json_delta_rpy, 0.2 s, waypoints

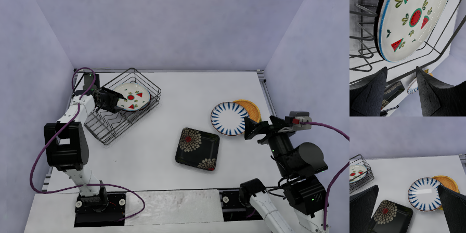R 186 -278 387, 99 12 3, 12 -98 -16, 92. L 430 242 137, 52 -29 -80, 73 -34 60, 44. Camera -154 27 963, 52 -4 -85, -3 -100 2

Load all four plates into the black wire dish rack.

{"right": {"position": {"x": 0.0, "y": 0.0, "z": 0.2}}, "left": {"position": {"x": -24.5, "y": -47.9, "z": 42.8}, "rotation": {"roll": 0.5, "pitch": -2.3, "yaw": -8.7}}}
